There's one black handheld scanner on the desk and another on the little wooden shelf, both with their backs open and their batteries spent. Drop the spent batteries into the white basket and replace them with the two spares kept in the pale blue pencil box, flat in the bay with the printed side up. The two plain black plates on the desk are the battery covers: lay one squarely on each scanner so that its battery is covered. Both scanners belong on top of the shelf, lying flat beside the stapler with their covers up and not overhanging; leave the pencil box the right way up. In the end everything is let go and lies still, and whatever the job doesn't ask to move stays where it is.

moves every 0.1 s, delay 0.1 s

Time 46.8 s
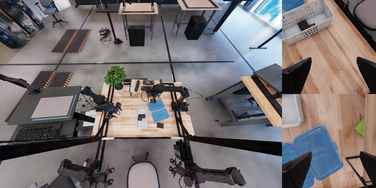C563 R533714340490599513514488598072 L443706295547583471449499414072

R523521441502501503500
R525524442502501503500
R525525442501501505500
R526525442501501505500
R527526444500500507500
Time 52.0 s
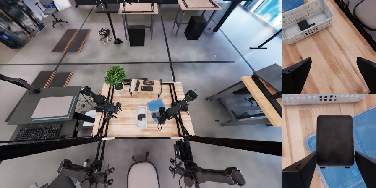C563 R546728303472595511510492599056 L443706295547583471449499414072

R482474556
R482474558500498499490
R483475559
R484476558499498500490
R486477559
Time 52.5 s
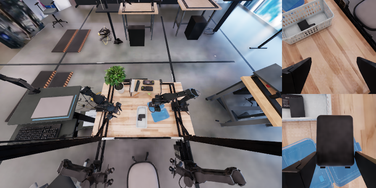C563 R536716332473596509508493599056 L443706295547583471449499414072

R487478560499499502490
R489481562499498503490
R491483562499498503490
R494487563
R495490564499499503490
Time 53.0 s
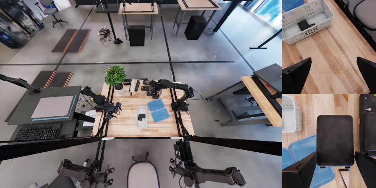C563 R531707363470595505506497600056 L443706295547583471449499414072

R499494565499499504490
R501496565499499505490
R505500562499499505490
R508503561499499505490
R508508550500500504490
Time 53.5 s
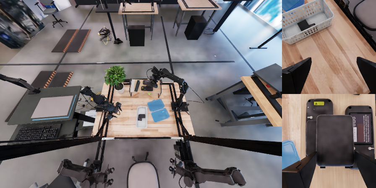C563 R532707395462592501505501600056 L443706295547583471449499414072

R507511540500500503490
R502512520
R499512508
R498507501
R499502501
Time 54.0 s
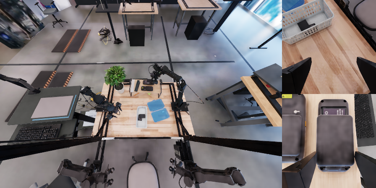C563 R533712405459591501505501600056 L443706295547583471449499414072

hold
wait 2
R497500500
R494501500
R489502501500499501490
R487503502
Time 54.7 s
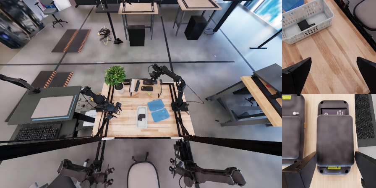C563 R531713405459591501505501600056 L443706295547583471449499414072

R486503502
R486504501
R489505501
R491507501
R495507501
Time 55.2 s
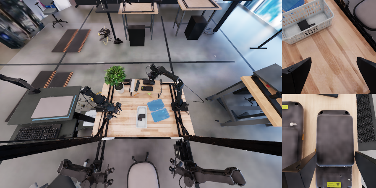C563 R525715405459591500504501600056 L443706295547583471449499414072

R498505501
R500505501
R500503500
hold
hold
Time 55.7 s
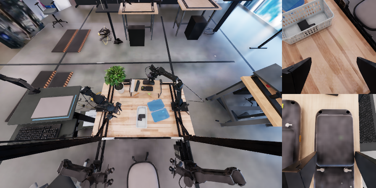C563 R524718406459591500504502600056 L443706295547583471449499414072

hold
hold
R500499500500499500518
R500499500500499500518
R501493500500500500513
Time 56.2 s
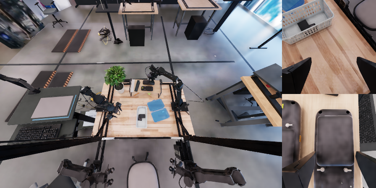C563 R524717406459591500504501600071 L443706295547583471449499414072

R503487499
R508479485500502500500
R512474470500503499500
R516480450500505500500
R519487440500507501500
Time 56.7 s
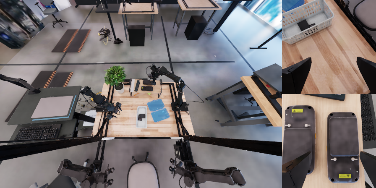C563 R529707395460591502508501600072 L443706295547583471449499414072

R520492435500507502500
R521492435501506504500
R523494437501506506500
R523495439501505508500
R520496449500503508500
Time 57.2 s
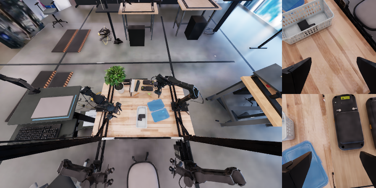C563 R540703362453588509519500598072 L443706295547583471449499414072

R518498459500502507500
R513499474500502505500
R508500483500501504500
R504500493
R501500498
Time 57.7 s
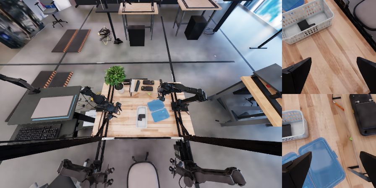C563 R546702349446583511521501598072 L443706295547583471449499414072

hold
hold
hold
hold
hold
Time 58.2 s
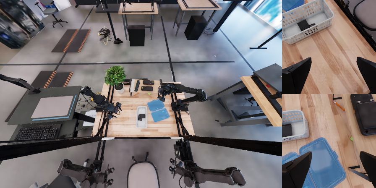C563 R546702349446583511521501598072 L443706295547583471449499414072

hold
hold
hold
hold
hold
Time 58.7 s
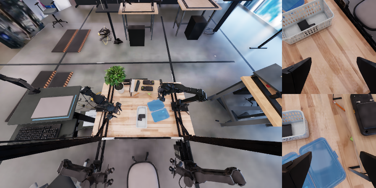C563 R546702349446583511521501598072 L443706295547583471449499414072

hold
hold
hold
hold
hold
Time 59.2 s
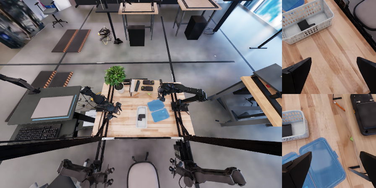C563 R546702349446583511521501598072 L443706295547583471449499414072

done
